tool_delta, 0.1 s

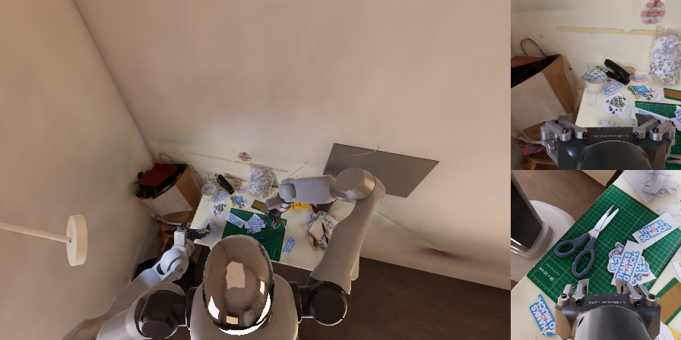R 53 1270 539, -31 94 -15, -44 0 90, 45. L -265 1183 526, 10 58 80, 99 -2 -12, 102. Camera 1333, 0 82 57, 100 0 0

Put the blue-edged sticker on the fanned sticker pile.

R480474490506500484499
